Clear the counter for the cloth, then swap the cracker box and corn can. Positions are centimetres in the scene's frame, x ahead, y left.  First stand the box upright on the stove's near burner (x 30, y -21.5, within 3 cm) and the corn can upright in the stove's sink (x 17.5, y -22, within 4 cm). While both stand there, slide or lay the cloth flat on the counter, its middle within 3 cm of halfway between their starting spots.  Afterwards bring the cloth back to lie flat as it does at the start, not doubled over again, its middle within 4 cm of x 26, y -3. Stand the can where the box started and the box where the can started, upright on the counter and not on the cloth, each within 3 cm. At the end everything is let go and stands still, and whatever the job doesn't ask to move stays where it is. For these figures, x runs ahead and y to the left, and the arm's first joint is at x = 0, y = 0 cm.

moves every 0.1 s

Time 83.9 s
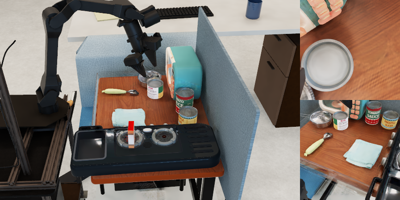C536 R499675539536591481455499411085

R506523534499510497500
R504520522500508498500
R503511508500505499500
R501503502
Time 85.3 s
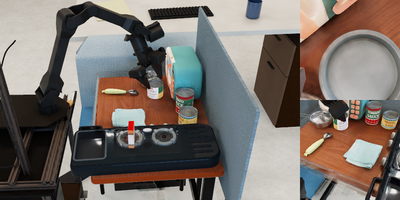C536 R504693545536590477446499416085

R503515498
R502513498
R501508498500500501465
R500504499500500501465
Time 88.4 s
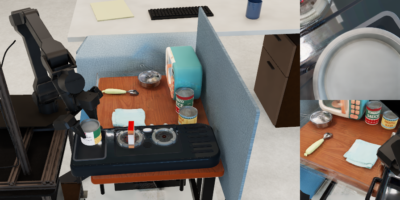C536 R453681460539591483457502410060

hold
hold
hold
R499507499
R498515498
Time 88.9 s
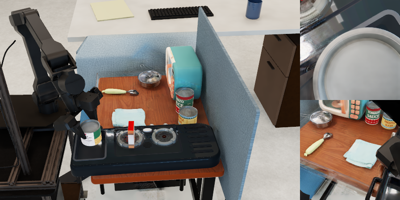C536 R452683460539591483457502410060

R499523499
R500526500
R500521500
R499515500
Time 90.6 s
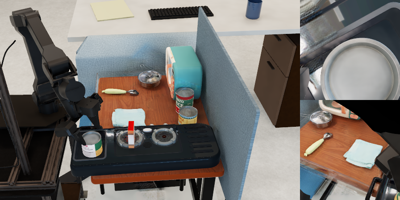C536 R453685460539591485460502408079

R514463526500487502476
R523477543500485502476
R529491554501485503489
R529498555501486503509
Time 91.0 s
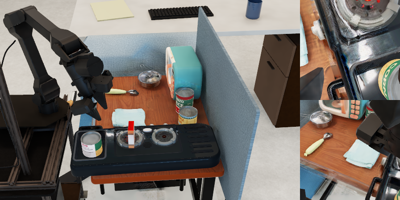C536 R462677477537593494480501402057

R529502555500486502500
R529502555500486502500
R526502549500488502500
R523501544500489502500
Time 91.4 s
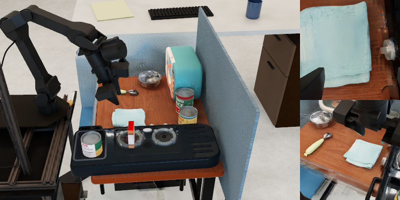C536 R473678499535594501499501400055

R517500531500493501500
R512500522500495501500
R506500510
R502500504
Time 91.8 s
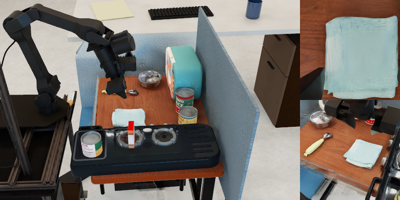C536 R477678506534594503505501400055

hold
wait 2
R503509500
R506517501
R511530502
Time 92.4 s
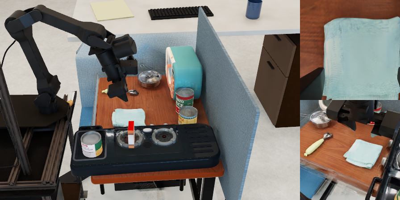C536 R479683506534594503505501400055

R514538503
R513540503
R511536502
R506526501
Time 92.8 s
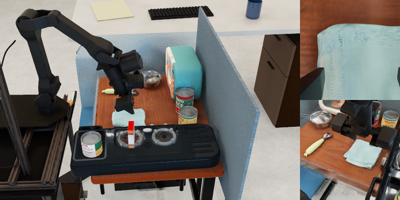C536 R483697508534594503505501400055

R501519501
R500513500
R500513500
R505506504
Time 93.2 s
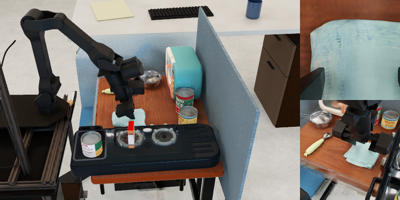C536 R484702508534594503505501400055

R509502508
R516501516500498500500
R522500522
R526500525500497500500
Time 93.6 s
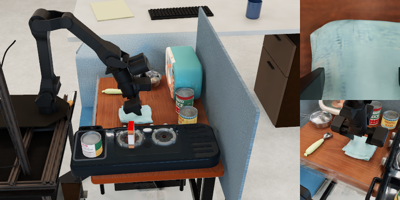C536 R491703515534594503507501400055

R526500525500497500500
R527499525500497500500
R526500525
R526500524500498500500
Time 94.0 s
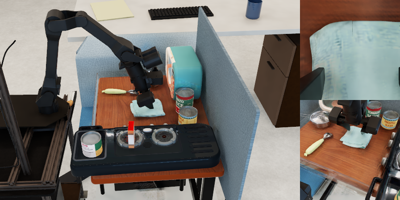C536 R501703524534594505511501401055

R525500524
R519500519
R513500513
R506496506
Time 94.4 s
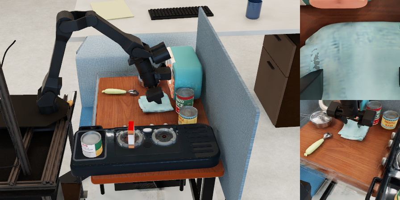C536 R508703531534594505512501401055

R502490501
R496484499
R491479499
R489482500
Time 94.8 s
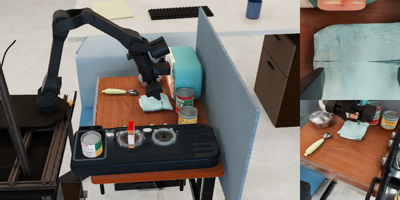C536 R506697531534594505512501401055

R489487500
R494494499
R498498500
hold
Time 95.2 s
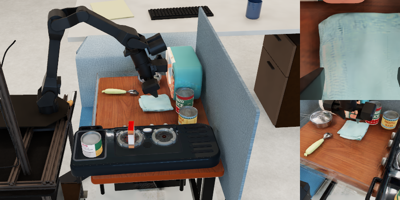C536 R504694531533594505512501401055

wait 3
R496507493500501500500
R493515488500503500500
R493518488
R494516491500502500500
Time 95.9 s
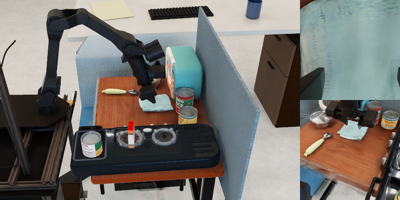C536 R502699527534594504509501400055

R497513495
R499512498
R494507496
R487503493
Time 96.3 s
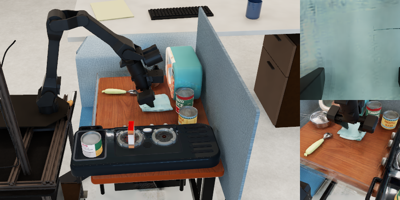C536 R500703525534594503508500400055

R474502487
R467502482
R463502480
R463501480
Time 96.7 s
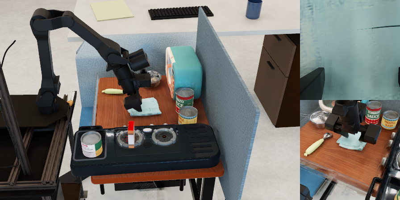C536 R487703518534594503508501400055

R463501481
R464501480
R463502481
R464502481
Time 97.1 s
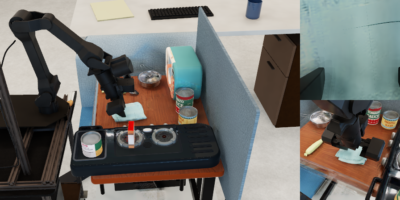C536 R473703510534594503508501400055

R472501485
R479501489
R489501495
R496501499
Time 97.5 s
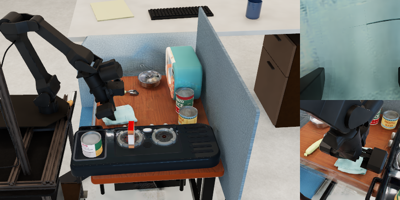C536 R466703506534594504508501400055

hold
hold
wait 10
R500488500
R500476500
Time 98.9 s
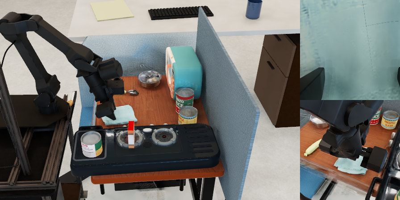C536 R466700507534594504508501400055

R498461489500508500531
R494454478500516501531
R486463457500519501518
R480474443500518500500
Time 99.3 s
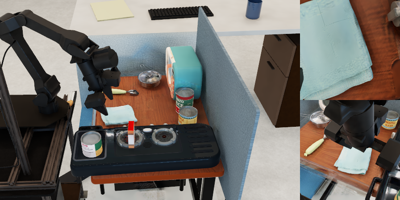C536 R462686495532595497488502401087

R477484435500517500500
R477486436500516501500
R479489440500516501500
R481490445500515501500
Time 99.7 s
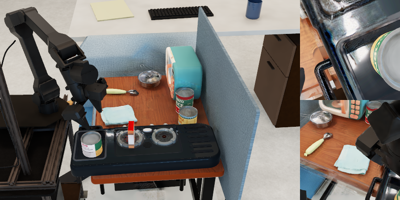C536 R453681470530595491466502406086

R486492460500511500500
R490494471500507500500
R496497487500503500500
R500498495
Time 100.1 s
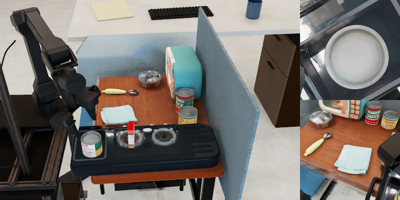C536 R449679461529595489458502409086

hold
hold
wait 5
R502508500
R504517500
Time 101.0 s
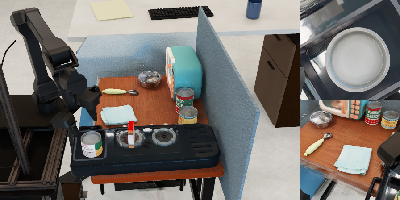C536 R450681461529595489458502409086

R506526500
R506530499
R505526498
R504521498
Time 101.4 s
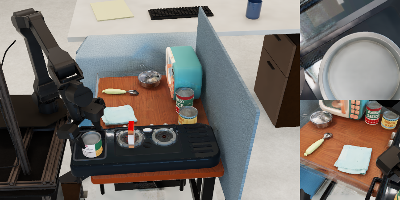C536 R452691460529595489458502409086

R503515499
R503513500
R501507500500500500464
R500503500500500500464
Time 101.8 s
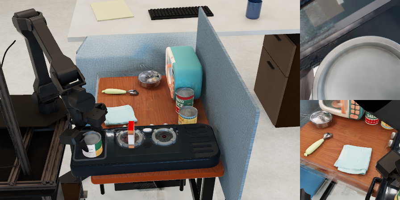C536 R453695460529595489458502409066

R500500500500500500478
R500501500500500500491
R500501500500500500491
R500500500500500500491
R500489500
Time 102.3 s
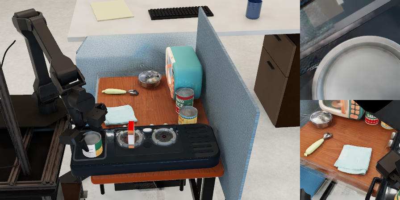C536 R453695460529595489458502409060

R500477500
R505460508499497500490
R509452517499495500490
R519463537500494500490
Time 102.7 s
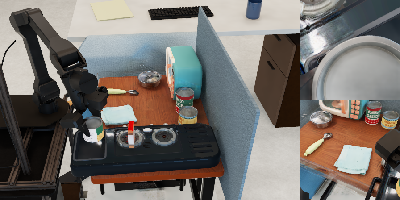C536 R456680465529595490462502407060

R527479551500494500490
R533493559500493500490
R536497558500494499490
R542499554500494499490
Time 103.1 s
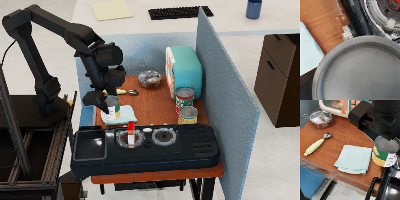C536 R469677488530595493471502404060

R547499549500493500490
R554498541500493500490
R559499536500494500490
R562503529500494499490
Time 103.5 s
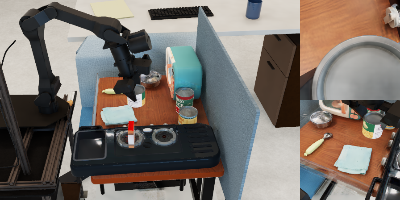C536 R491678504530595495480501402060

R563506526500494499490
R553519520500493500490
R542530515499493500490
R523532508500495500490
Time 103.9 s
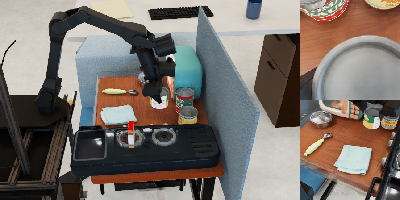C536 R510687511530595497488501401060

R511526504500496500490
R503514502
R501505501
hold
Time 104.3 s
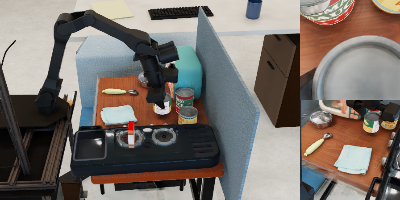C536 R511692511530595498491500400060

hold
R502506501
R505512501
R503513501
R501512501
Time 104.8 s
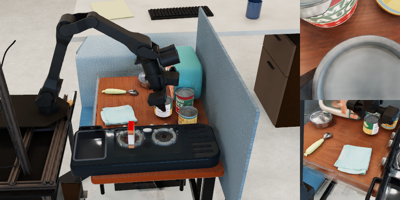C536 R513696512530595498491500400060

R500509501
R500509500
R500505500500500500520
R500502500500500499520
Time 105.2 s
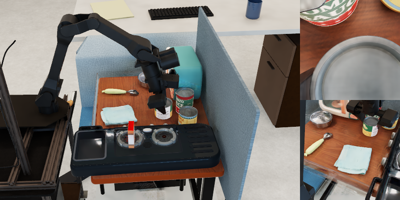C536 R512698512530595498491501400073

R500501500500500500514
hold
hold
hold
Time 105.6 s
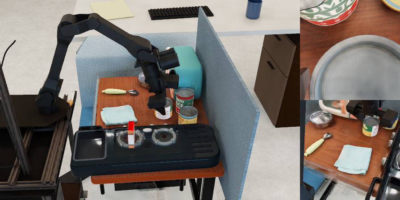C536 R512699512530595498491501400079

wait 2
R500489500
R500479500
R499463498
R497453495500498499500
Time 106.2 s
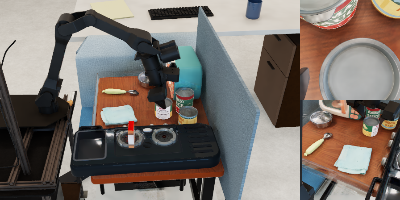C536 R512689512530595498491501400079

R488451480500497499489
R480456466500497500489
R473469455500497500500
R471478451
